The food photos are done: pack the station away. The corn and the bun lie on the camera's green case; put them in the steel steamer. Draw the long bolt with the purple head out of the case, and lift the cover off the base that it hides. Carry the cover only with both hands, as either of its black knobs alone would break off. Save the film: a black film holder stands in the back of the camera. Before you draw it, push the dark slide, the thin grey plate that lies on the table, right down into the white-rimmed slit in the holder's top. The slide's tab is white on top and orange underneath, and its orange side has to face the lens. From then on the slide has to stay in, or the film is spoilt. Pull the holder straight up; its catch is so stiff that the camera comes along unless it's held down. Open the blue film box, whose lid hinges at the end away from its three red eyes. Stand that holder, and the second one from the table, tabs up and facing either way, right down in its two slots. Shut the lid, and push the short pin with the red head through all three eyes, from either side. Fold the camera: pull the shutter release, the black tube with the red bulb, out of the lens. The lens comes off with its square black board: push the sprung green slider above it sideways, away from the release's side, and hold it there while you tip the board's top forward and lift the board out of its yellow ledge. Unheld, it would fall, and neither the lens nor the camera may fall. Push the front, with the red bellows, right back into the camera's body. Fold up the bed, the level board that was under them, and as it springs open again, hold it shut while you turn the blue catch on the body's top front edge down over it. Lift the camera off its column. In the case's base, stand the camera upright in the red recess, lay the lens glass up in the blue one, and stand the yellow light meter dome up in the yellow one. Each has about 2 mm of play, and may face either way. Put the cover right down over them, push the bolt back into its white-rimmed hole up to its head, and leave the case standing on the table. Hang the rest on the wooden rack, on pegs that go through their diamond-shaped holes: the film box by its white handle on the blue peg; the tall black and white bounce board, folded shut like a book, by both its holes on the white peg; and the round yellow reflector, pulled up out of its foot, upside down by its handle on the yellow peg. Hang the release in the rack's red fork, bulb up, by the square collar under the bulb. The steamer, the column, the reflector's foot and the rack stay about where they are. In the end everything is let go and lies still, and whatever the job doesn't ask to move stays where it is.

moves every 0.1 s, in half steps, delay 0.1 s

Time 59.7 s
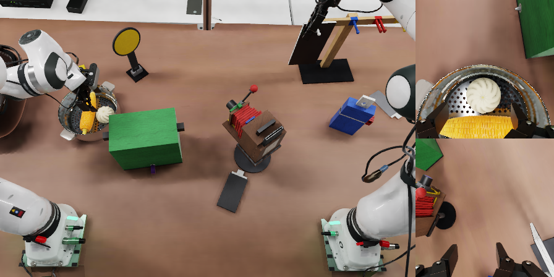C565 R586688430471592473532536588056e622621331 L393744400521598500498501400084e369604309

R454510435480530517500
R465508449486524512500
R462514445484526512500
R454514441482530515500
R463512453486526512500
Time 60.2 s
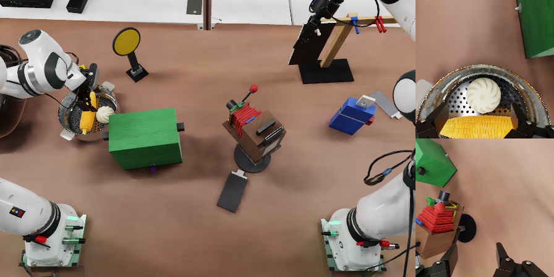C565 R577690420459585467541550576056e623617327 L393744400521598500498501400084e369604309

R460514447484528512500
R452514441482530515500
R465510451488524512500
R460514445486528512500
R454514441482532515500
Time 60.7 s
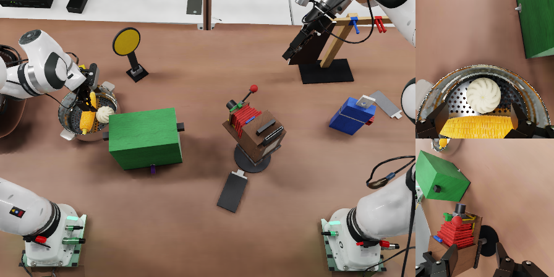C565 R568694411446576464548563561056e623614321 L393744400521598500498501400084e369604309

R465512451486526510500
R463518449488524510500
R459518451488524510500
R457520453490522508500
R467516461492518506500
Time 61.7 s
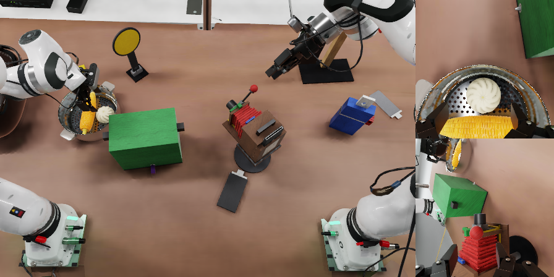C565 R554701398430563467551577539056e623609313 L393744400521598500498501400084e369604309

R482508489
R484508490502504500500
R484508490
R486506492
R490502494
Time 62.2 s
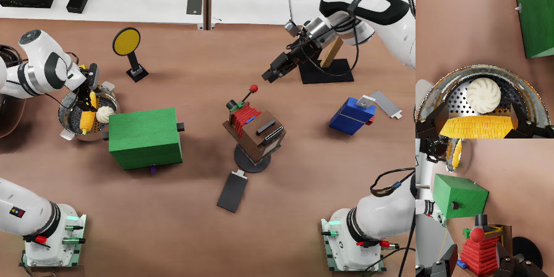C565 R551703396429562466550578538056e623609312 L393744400521598500498501400084e369604309

R494500498
R496498500
R498498500
R498496498
R498496496
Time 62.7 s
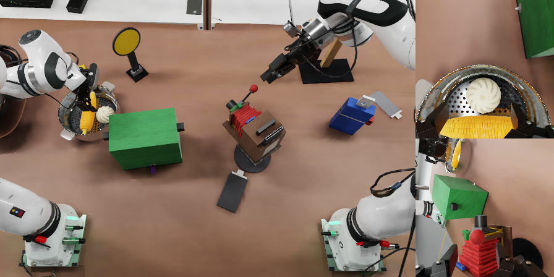C565 R550703396429563468551577538056e623609312 L393744400521598500498501400084e369604309

hold
hold
hold
hold
hold
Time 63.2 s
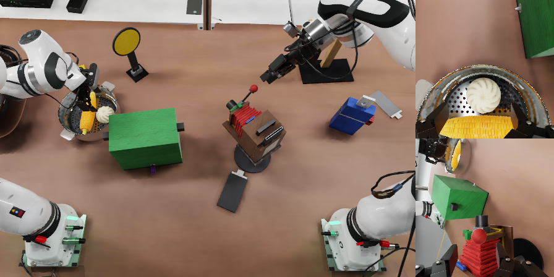C565 R550703395429563469551577539056e623608310 L393744400521598500498501400084e369604309

hold
R490512498
R478524493498502500500
R468532487
R466536485
R470530489
R474526493
R476522497
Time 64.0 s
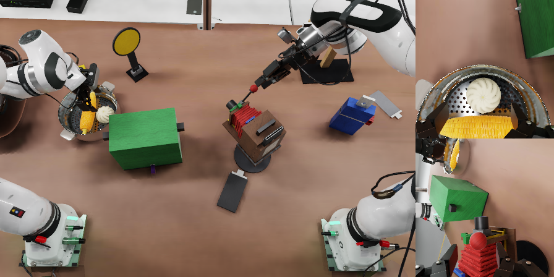C565 R545707392429563469552577537056e622608310 L393744400521598500498501400084e369604309

R478522499
R478522499
R480522499
R480522499
R480522501
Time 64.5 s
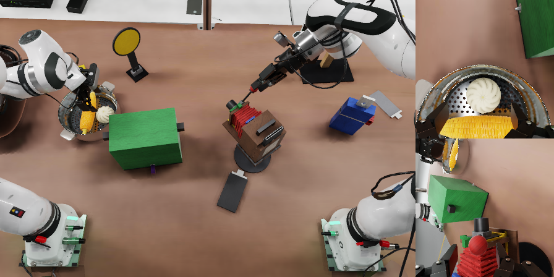C565 R543709391429563469552577537056e621609310 L393744400521598500498501400084e369604309

R482518503
R486514502
R490510504
R492508504
R492508504
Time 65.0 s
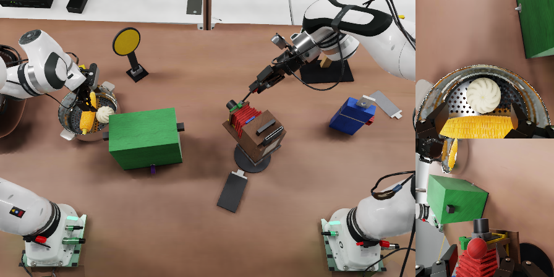C565 R541711390429563469553577537056e621609311 L393744400521598500498501400084e369604309

R492508504
R492508504502498502460
R494506506502498502460
R496504506502498502460
R500500506502498502461
R500498506502498500473
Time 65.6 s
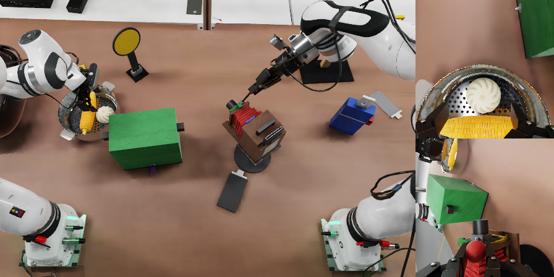C565 R540712390429563469552577537028e620609311 L393744400521598500498501400084e369604309

R500496506500498500473
R500498506500500500473
R502498504
R502498504
R502498502
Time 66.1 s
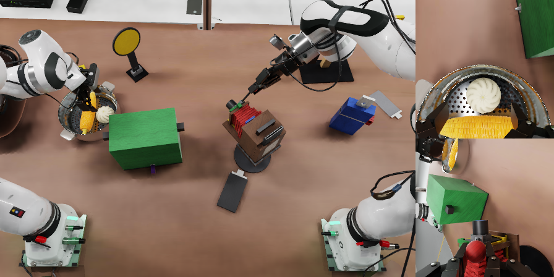C565 R540712391429563469552577538028e620609312 L393744400521598500498501400084e369604309

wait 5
R504494502
R508490506
R514484510
R518480511
R524478513
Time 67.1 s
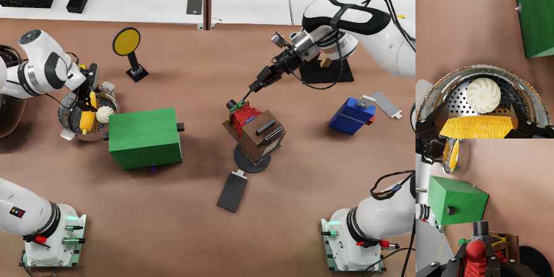C565 R541710392428563470551577538028e620609312 L393744400521598500498501400084e369604309

R526478511
R538470515
R548464517498496496490
R540474509498496494490
R528486501496498494490
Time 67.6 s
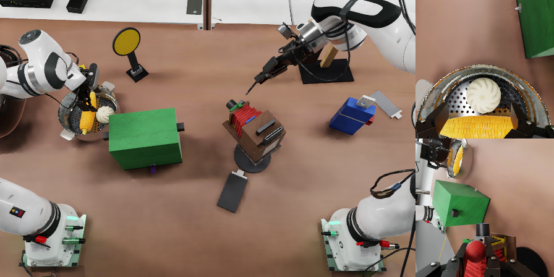C565 R546704397427562471550577539028e622609312 L393744400521598500498501400084e369604309

R514500490496498494490
R508508484494498492490
R508510484496498492490
R508508484496498492490
R504506488496498494490
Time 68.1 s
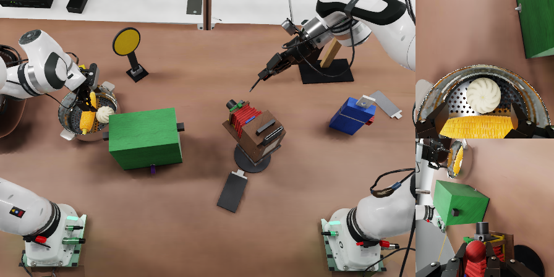C565 R548703398428562470551577539028e622609313 L393744400521598500498501400084e369604309

R502502490
R502500494
hold
R504498500
hold
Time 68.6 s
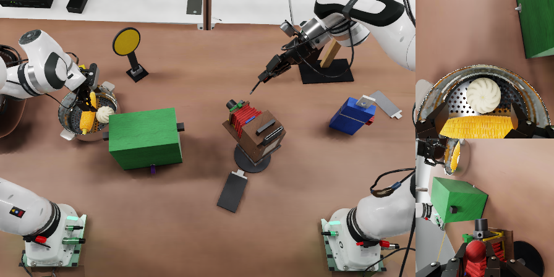C565 R548703397429563468552577538028e622609312 L393744400521598500498501400084e369604309

hold
hold
hold
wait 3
R528498509504504496490 L511480522498492502460
R558496516506508490490 L521462541498486504460
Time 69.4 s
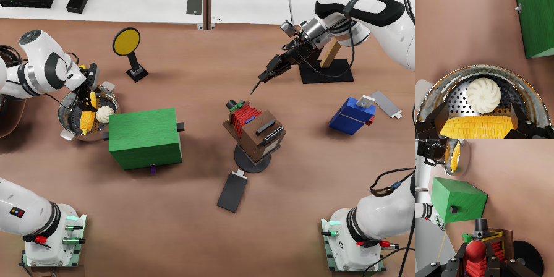C565 R548703397429563468552577538028e622609312 L393744400521598500499501400083e369604309

R581492524508512486490 L530444561496480506460
R593488527507514482490 L534436569494476506473
R595488527509516482490 L532434573492476508488
R591490523509516482490 L528438573492476508500
R591494523509516482490 L528442575492474510500
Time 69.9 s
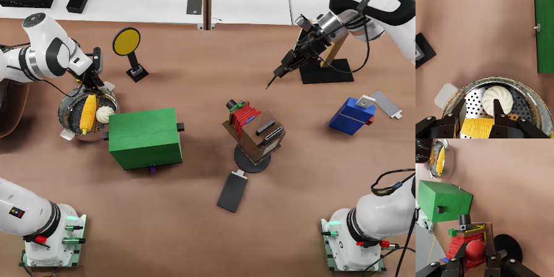C565 R564702402434571475561570537028e625608309 L399734410519598503511501401040e370604309

R591498521509516480490 L528446577492474510500
R591500521509516480490 L528450579492474512500
R589500522509516482490 L526450579490474512500
R589498522509516482490 L526448581490474512500
R589498520509516482490 L526448581492474512500
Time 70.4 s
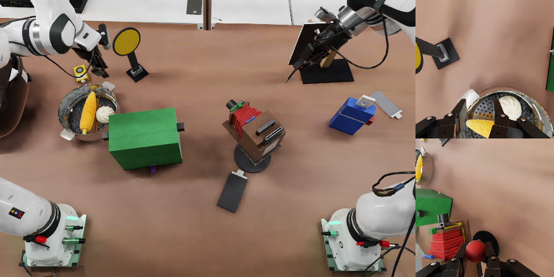C565 R581701408443580483573559535028e627607306 L405722422516599504527500404040e372605313

R591498521509516482490 L526446583492474512500
R591496521509516482490 L526446581492474512500
R589496522509514482490 L524446581492474512500
R589496524509514482490 L524446583492474514500
R589496526509514482490 L524446585492474514500
